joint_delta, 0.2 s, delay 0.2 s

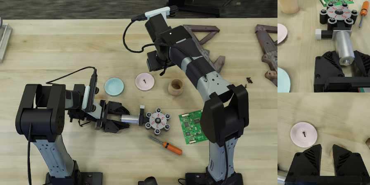R joints 26 118 106 -65 5 8, 413 -66 97, 24 3 -97, 29 -96 5, 22. L joints -1 114 42 -31 72 103, 229 65 14, -8 -95 -30, -100 8 0, 29. Camera -14 7 893, 38 1 -93, 1 -100 -1

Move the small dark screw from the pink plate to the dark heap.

R558613587463461495501 L500500500500500500471
